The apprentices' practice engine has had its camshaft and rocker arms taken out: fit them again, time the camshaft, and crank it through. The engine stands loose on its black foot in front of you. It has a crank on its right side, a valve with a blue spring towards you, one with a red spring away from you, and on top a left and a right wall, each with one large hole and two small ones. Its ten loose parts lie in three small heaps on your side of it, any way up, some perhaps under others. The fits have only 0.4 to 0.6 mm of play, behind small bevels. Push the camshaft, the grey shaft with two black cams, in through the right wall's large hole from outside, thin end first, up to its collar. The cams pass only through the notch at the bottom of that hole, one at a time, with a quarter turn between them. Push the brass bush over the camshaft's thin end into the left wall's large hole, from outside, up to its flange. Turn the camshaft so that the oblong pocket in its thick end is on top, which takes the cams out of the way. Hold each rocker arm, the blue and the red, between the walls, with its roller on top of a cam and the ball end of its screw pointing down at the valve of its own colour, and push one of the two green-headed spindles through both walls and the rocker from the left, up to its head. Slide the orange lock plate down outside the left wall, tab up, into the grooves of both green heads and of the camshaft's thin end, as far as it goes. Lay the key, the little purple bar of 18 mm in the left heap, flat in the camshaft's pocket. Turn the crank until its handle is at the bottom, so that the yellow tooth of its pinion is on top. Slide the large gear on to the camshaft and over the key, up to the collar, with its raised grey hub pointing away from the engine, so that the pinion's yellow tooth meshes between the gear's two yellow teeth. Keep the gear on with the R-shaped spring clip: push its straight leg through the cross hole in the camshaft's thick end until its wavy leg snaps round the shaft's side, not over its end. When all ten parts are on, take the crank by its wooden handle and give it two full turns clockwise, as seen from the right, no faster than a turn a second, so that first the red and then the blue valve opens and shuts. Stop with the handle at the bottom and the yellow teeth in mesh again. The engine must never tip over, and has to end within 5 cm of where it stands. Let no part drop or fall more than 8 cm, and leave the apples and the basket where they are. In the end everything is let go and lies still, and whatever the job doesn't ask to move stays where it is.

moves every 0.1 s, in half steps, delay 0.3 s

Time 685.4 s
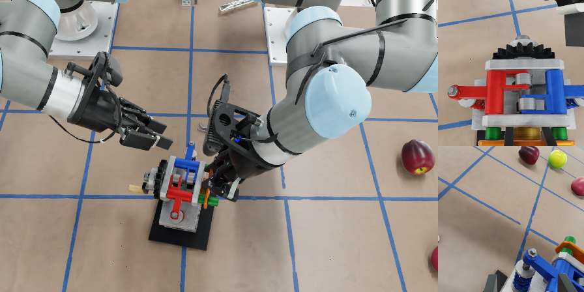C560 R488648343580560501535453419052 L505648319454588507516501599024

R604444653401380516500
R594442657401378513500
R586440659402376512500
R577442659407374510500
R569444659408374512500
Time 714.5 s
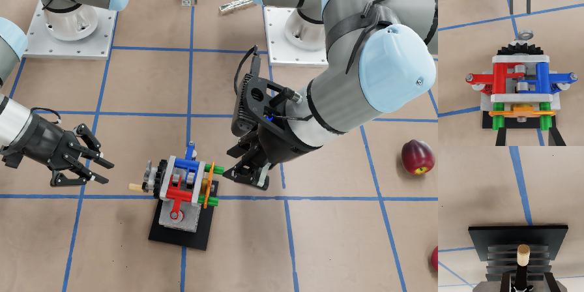C560 R455668328570571489516500599029 L514632317454589508517500599036

done
